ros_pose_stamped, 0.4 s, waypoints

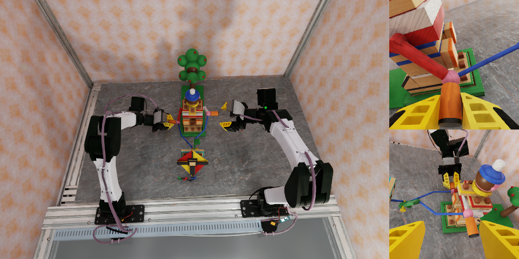R 314 -139 245, 30 87 -40, 94 -19 29, 60. L 406 87 76, 5 -94 -33, -96 3 -26, 20. Camera -175 4 956, 52 -3 -85, -5 -100 0
right_pose: {position: {x: 0.3137, y: -0.1393, z: 0.2448}, orientation: {x: -0.595, y: -0.588, z: -0.491, w: 0.242}}
right_gripper: {position: 0.0597}
left_pose: {position: {x: 0.4057, y: 0.0873, z: 0.0762}, orientation: {x: 0.509, y: -0.636, z: 0.473, w: 0.335}}
left_gripper: {position: 0.0196}

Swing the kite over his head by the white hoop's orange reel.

right_pose: {position: {x: 0.3631, y: -0.1710, z: 0.1889}, orientation: {x: -0.401, y: -0.685, z: -0.592, w: 0.141}}
right_gripper: {position: 0.0595}
left_pose: {position: {x: 0.4056, y: 0.0872, z: 0.0762}, orientation: {x: 0.509, y: -0.636, z: 0.472, w: 0.336}}
left_gripper: {position: 0.0138}
